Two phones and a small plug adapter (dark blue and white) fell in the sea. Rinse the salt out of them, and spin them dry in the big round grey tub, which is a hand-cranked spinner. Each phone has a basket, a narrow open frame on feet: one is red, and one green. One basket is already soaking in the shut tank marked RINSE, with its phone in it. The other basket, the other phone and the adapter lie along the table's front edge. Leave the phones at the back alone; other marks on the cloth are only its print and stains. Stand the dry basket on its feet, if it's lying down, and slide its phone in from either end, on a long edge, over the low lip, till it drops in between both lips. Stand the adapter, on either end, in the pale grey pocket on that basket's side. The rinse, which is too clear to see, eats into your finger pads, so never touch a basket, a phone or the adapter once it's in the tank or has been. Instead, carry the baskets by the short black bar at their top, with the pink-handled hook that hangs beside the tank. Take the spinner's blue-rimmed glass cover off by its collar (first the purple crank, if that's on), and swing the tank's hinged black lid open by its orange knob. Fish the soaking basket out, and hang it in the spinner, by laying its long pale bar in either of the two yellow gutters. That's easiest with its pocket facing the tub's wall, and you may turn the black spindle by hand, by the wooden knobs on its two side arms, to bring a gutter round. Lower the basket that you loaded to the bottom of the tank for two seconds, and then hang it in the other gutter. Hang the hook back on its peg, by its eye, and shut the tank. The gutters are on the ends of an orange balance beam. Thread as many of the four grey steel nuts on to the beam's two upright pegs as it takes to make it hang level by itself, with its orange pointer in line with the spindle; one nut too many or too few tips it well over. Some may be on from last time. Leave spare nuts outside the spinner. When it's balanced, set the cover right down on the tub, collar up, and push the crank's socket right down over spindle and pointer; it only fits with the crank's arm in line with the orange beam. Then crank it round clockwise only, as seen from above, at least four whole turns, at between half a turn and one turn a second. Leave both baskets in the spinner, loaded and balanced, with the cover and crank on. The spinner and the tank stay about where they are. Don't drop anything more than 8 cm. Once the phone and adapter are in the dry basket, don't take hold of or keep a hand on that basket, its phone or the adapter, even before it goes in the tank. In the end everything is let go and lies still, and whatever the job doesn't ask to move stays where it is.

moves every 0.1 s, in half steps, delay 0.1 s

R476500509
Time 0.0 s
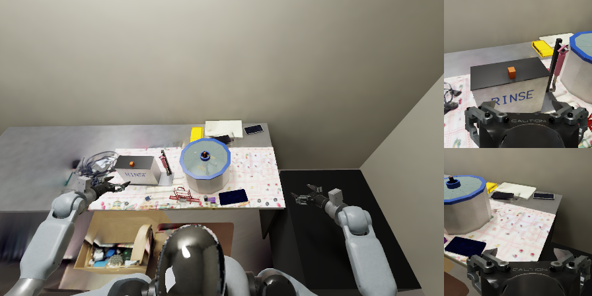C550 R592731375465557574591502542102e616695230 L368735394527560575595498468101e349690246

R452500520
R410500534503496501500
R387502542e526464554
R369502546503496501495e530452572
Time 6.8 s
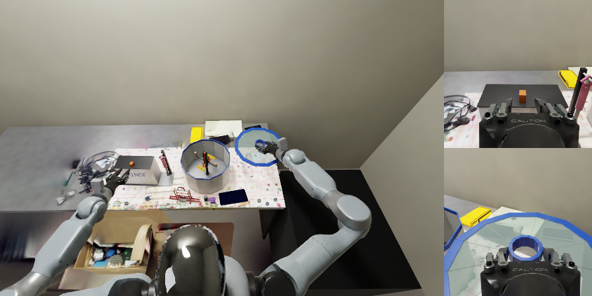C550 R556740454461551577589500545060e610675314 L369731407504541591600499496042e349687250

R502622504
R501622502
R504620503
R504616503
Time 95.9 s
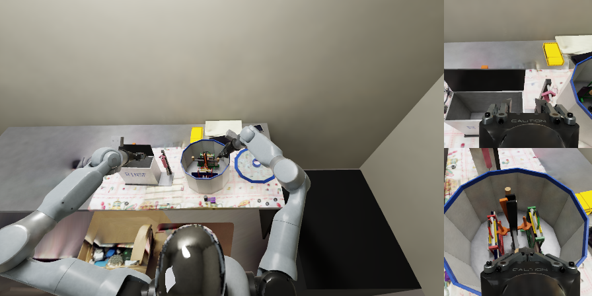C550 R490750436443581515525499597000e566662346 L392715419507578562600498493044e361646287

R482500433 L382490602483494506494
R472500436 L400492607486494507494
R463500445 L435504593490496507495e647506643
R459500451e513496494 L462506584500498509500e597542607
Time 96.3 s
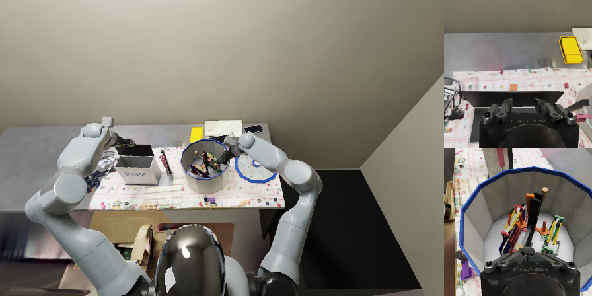C550 R487750425443581515525500597000e574657341 L374717438506586551600497494039e390628312

R462498463 L482530546
R464498471 L489546514
R466498481 L494536483
R469498486 L497530461
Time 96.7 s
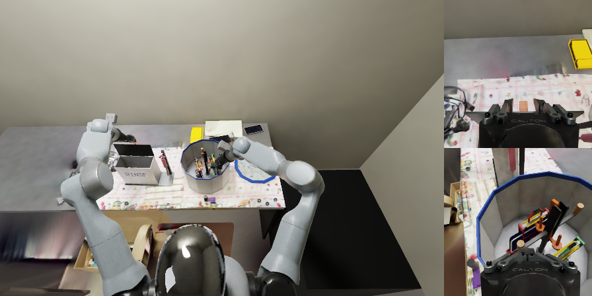C550 R480751418443581515525500597000e575657341 L371723446503585552600500495038e400633324

R473498490 L498520459
R480498494 L500524462
R482500495 L500520476497498499474e508488494
R482500495e482488504 L499508489497498499474e512494503
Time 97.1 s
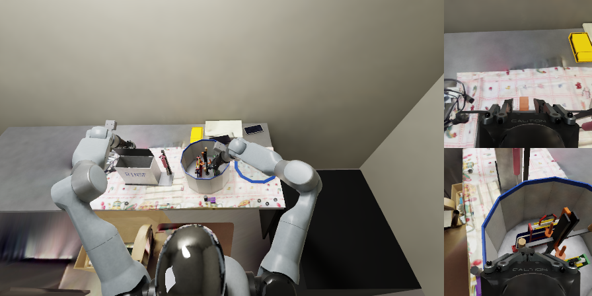C550 R475750417443581515525500597000e573656341 L370727439503586552600500495035e399630321

R497476495e491474495 L501500497498500501483
R516452497
R525440501
R524446500
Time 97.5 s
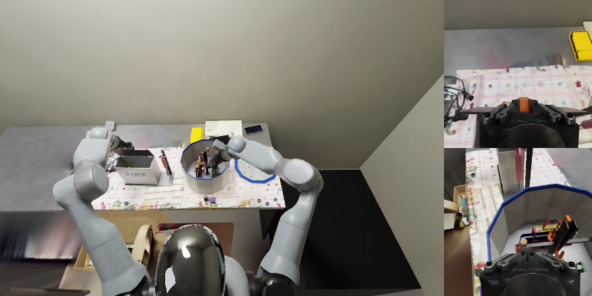C550 R475744416443581515525500597000e572652340 L371727439503586551600499495016e400629321

R514470498
R507490501
R504502498
hold
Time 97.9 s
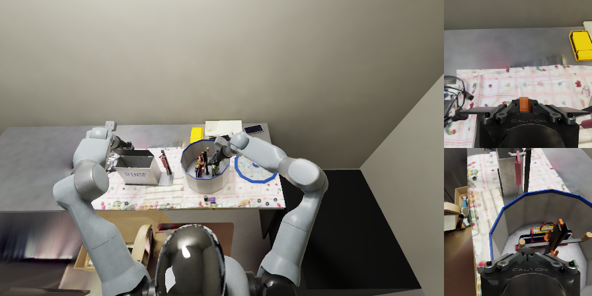C550 R477739415443581515525500597000e574649338 L371727439503586551600499495016e399629320

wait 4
L499502489513500500500
L500504480524500500500
L499512465527500496500
L499514461530500497500
L498520459532500498500e434494436
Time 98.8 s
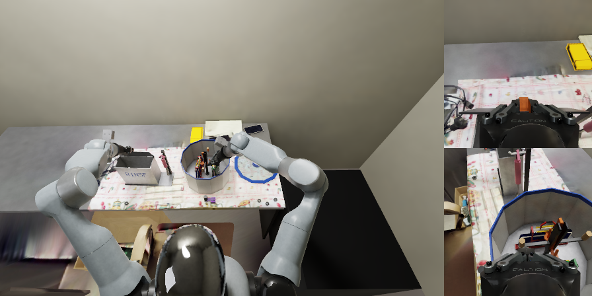C550 R478739415443581515525500597000e574649338 L371727437503577563600500495016e396625314

L498526459531498496500e431510442
L498530463531498494500
L498534463530498497500
L499540465530498497500
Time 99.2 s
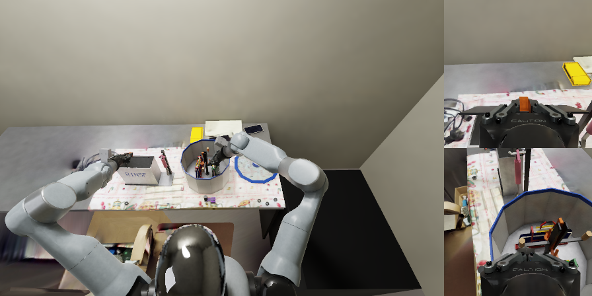C550 R478739415443581515525500597000e574649338 L370729431505556583600500494016e383626303

L499544465530498497500
L499548470530498497500
L498550472529500495500e438580496
L499540483527500496500e438584490
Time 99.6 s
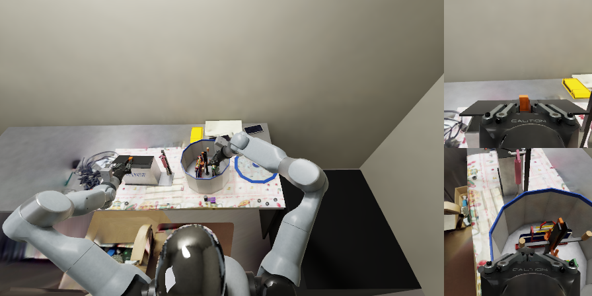C550 R478739415443581515525500597000e574649338 L370734426505536593600501494016e375634302

L498528490524498495500
L499510498514498496500
Le488516493
L499494503e491506491
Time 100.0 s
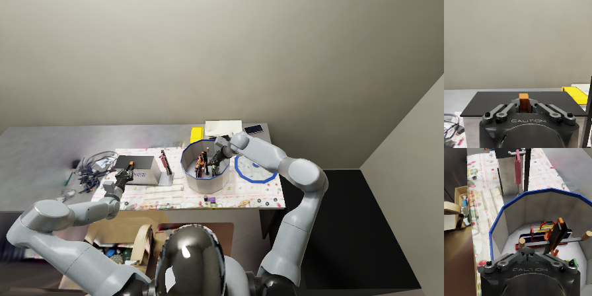C550 R478739415443581515525500597000e574649338 L370740424506522597600500494016e366647302

L499494503
L499494503
L499494503
L499494503
L499496503
R523496492 L499496503500500500524
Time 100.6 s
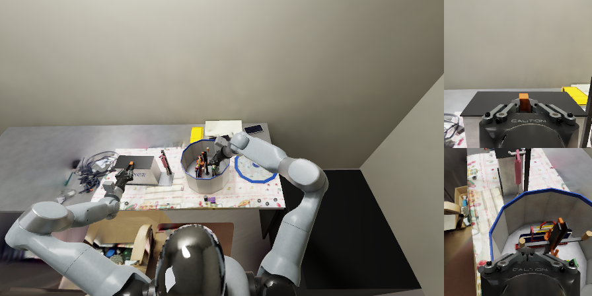C550 R478739415443581515525500597000e575649337 L370740424506522597600500494016e365648300

R547492482499500498500 L499496503500500500524
R583484470 L501488488502500499517e476508463
R604480457499502498500 L502482472e465508441
R617482453499504498514e576474426 L505474455
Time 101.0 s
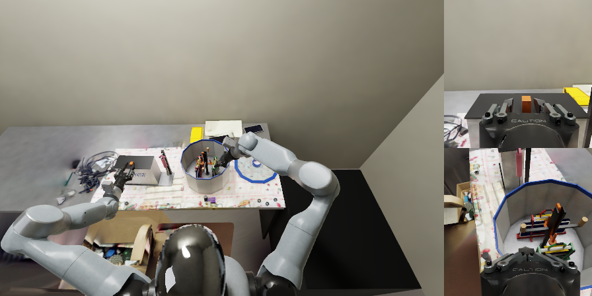C550 R491737411444582515525500597000e583647331 L369738422505521598600501495039e363648296

R615486448498502496507e570478425 L510468447
R617506449500502496507 L508478452e472500422
R616524451 L509486463e468518422
R607552451497502499507 L506492480
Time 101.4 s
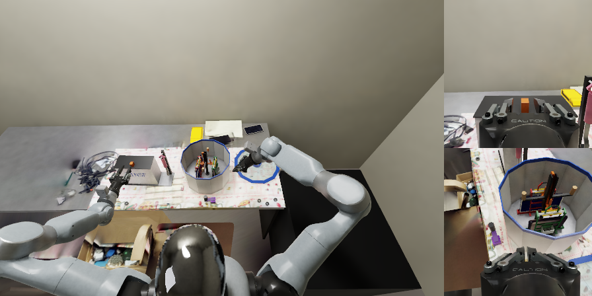C550 R513735403447583516528499596006e597644318 L369733414505521598600501495039e359647284

R599568457497504499506 L509496496
R589584460497502499513 L508500498e482530471
R585592464499502498510 L506500499e477540460
R582600463499502498516 L504496500
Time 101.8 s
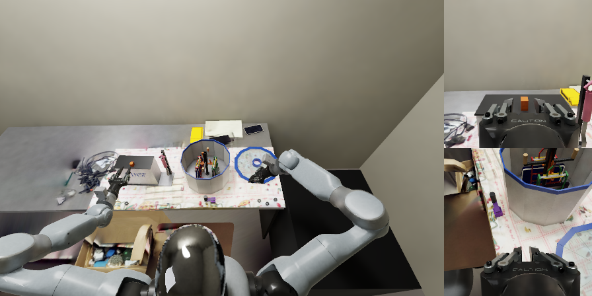C550 R537751394448584516529499596017e609652306 L368733411505522598600500495039e355651276

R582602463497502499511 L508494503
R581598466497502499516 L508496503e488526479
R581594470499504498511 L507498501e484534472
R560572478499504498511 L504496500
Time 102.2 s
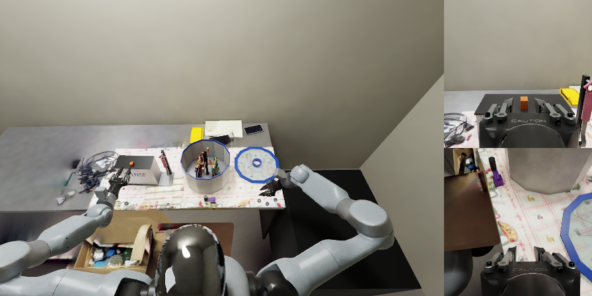C550 R553770387449585516530500595035e614659302 L369733411505522598600500495039e353655272

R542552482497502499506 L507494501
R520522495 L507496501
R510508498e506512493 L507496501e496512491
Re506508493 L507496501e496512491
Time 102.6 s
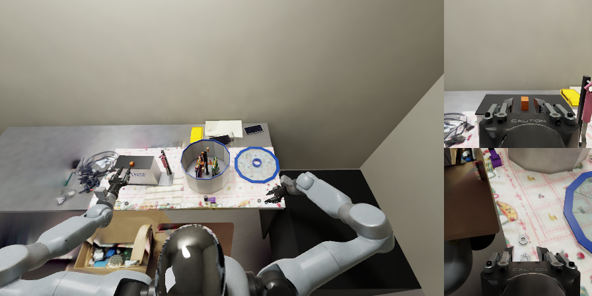C550 R561779384450585516531500595043e616663301 L368733411505521598600500495039e352658270

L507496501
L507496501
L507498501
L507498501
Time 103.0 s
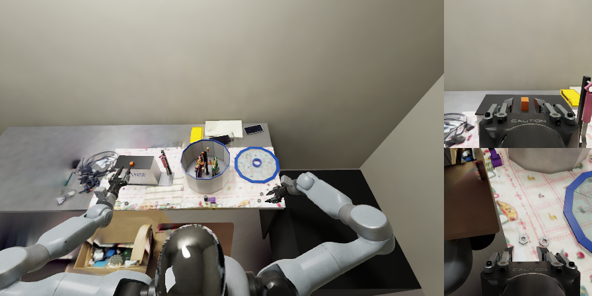C550 R561779384450585516531500595043e616664300 L368732412504521598600500496039e351659269

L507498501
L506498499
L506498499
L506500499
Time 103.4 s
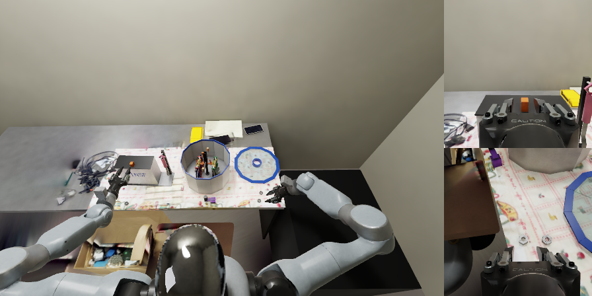C550 R561779384450585516531500595043e616664300 L368732412504521598600500495039e351659269

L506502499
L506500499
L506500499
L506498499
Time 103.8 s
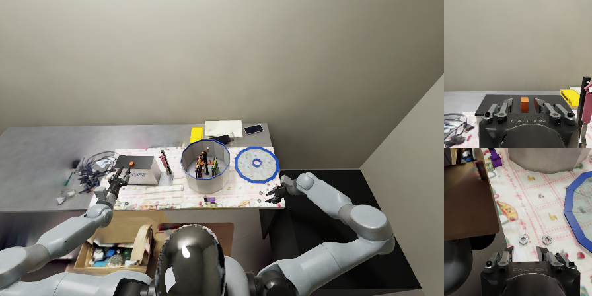C550 R561779384450585516531500595043e616664300 L369732412505521598600500495039e351659269

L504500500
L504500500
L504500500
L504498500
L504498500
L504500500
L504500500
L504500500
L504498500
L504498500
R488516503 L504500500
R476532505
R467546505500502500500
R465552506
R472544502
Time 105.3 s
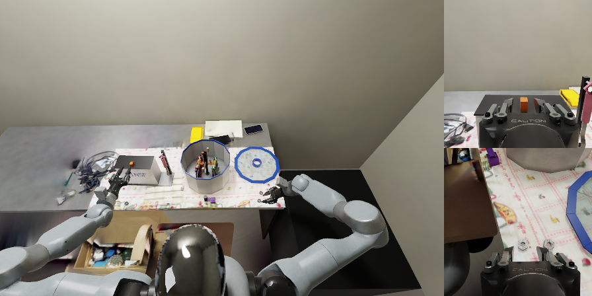C550 R556785386450585517532500595043e614665305 L369732412505521598600499495039e351659269

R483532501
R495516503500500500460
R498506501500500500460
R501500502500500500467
